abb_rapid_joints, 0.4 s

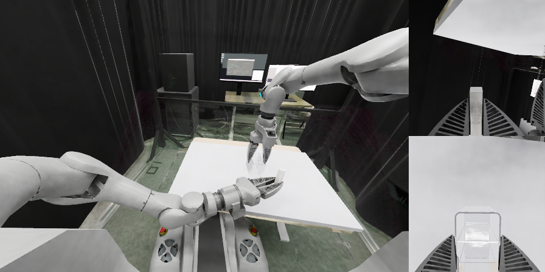R joints 25 -26 -139 -53 -7 65 40, 312 -244 106, 0 0 -100, 7 100 0, 71. L joints 23 32 121 -104 121 37 -15, 133 -257 147, 33 -94 0, 93 33 -16, 20. Base. Camera -244 26 570, 87 0 -50, 0 -100 0
T_ROB_R: MoveAbsJ [25.3,-25.8,-139.5,-53.4,-6.6,65.1,40.4], vmax, fine, tool0;
T_ROB_R: g_MoveTo 70.8;
T_ROB_L: MoveAbsJ [22.8,32.2,121.1,-103.7,120.7,36.5,-14.7], vmax, fine, tool0;
T_ROB_L: g_MoveTo 19.5;
Set_base [0.0,0.0,0.0];

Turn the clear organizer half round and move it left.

T_ROB_R: MoveAbsJ [20.8,-21.0,-127.5,-47.4,-36.0,76.6,21.1], vmax, fine, tool0;
T_ROB_R: g_MoveTo 54.5;
T_ROB_L: MoveAbsJ [28.7,35.6,113.9,-110.3,72.6,31.6,11.7], vmax, fine, tool0;
T_ROB_L: g_MoveTo 7.7;
Set_base [0.0,-0.1,0.0];
